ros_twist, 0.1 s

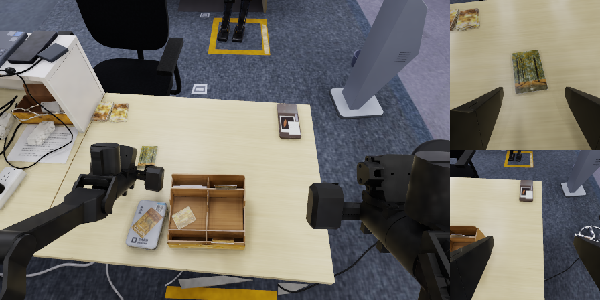R 355 -250 304, 76 -1 -65, 0 -100 1, 86. L 537 217 60, 75 -5 -66, -12 -99 -7, 67. Camera 156 -41 696, 57 1 -82, 2 -100 0

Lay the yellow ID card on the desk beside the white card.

right_twist: {linear: {x: 0.000, y: 0.000, z: 0.000}, angular: {x: 0.00, y: 0.00, z: 0.00}}
right_gripper: {position: 0.086}
left_twist: {linear: {x: -0.176, y: -0.061, z: -0.003}, angular: {x: 0.23, y: 0.63, z: -0.59}}
left_gripper: {position: 0.067}
